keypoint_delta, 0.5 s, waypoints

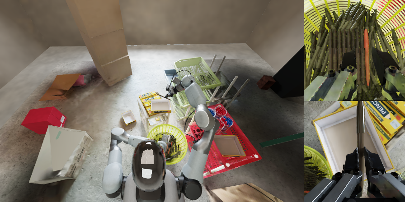R 113 838 734, -52 83 19, 35 0 94, 9. L 140 1135 405, 30 86 42, 90 -11 -42, 22. Camera 1556, -1 77 63, 100 2 0

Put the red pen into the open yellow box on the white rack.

R498504501504501508498501492 L523557481496503500503503494
